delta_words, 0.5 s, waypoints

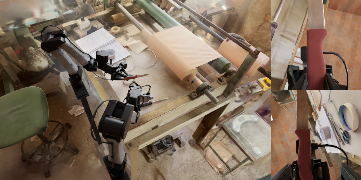R -18 794 687, -6 18 98, -24 95 -19, 55. L -55 779 744, 88 15 -45, 24 -96 13, 21. Camera 937, 0 77 64, 100 1 0

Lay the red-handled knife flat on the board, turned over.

R left 4 up 15 away 2 tipaway 3 ccw 1 open 1 L right 0 close 21
